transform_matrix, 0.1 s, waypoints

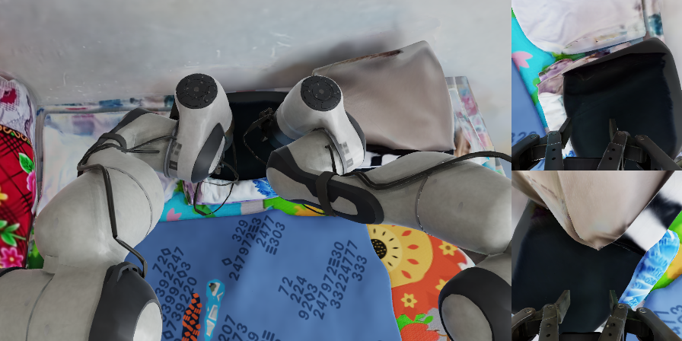R 744 16 136, 29 18 -94, -82 -47 -34, 57. L 741 133 138, 28 -7 -96, 92 -25 29, 56. Camera 120 83 1106, 51 -2 -86, -5 -100 0
right matrix: 0.500 -0.817 0.288 0.744 -0.866 -0.467 0.177 0.016 -0.010 -0.338 -0.941 0.136; gripper: 0.057
left matrix: 0.254 0.925 0.284 0.741 0.967 -0.245 -0.066 0.133 0.008 0.291 -0.957 0.138; gripper: 0.056

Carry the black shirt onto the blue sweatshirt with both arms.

right matrix: 0.498 -0.818 0.288 0.743 -0.867 -0.464 0.180 0.017 -0.013 -0.339 -0.941 0.136
left matrix: 0.254 0.925 0.284 0.741 0.967 -0.245 -0.067 0.133 0.007 0.292 -0.956 0.136; gripper: 0.057
